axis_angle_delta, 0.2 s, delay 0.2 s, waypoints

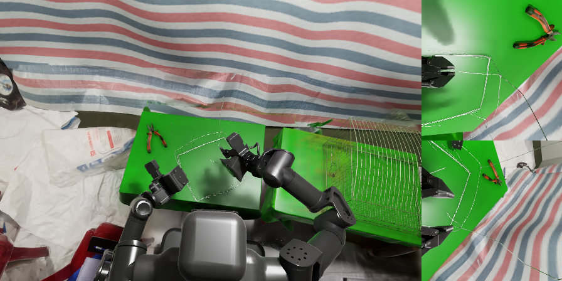R 510 -62 242, 65 46 -60, 65 -74 14, 44. L 439 152 81, 68 -28 -68, 25 -77 58, 4. Camera 15 4 1340, 43 0 -90, 2 -100 1

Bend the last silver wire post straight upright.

right position: -4.4 0.8 -2.0; rotation: -0.93 0.24 0.27 16.6; gripper: 4.5
left position: 0.0 0.0 0.0; rotation: 0.04 0.99 0.15 0.4; gripper: 0.0
